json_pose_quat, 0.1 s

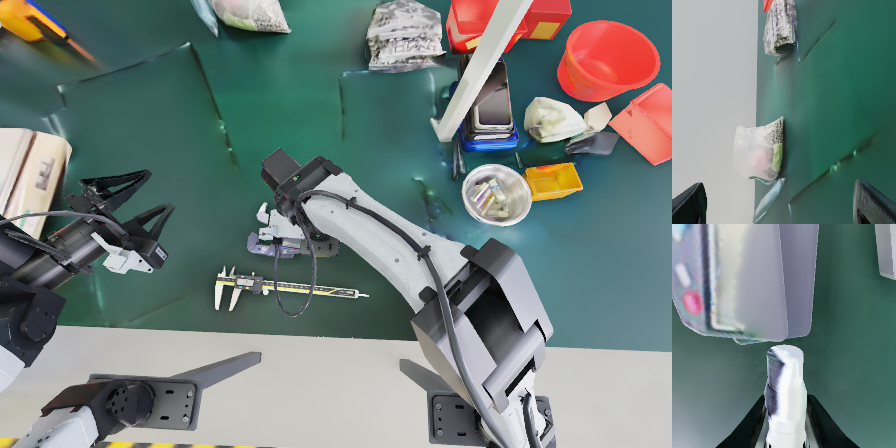R 310 -6 30, 1 -1 -100, 100 1 1, 18. L 326 249 198, 78 -57 -26, -32 -2 -95, 72. Camera 147 -50 624, 31 3 -95, 4 -100 -2
{"right": {"position": [0.310, -0.006, 0.030], "rotation": [0.006, 0.703, 0.711, -0.001], "gripper": 0.018}, "left": {"position": [0.326, 0.249, 0.198], "rotation": [0.219, -0.428, 0.666, -0.570], "gripper": 0.072}}

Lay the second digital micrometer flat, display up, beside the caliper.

{"right": {"position": [0.307, -0.007, 0.029], "rotation": [0.002, 0.707, 0.707, -0.006], "gripper": 0.000}, "left": {"rotation": [0.218, -0.429, 0.667, -0.569]}}
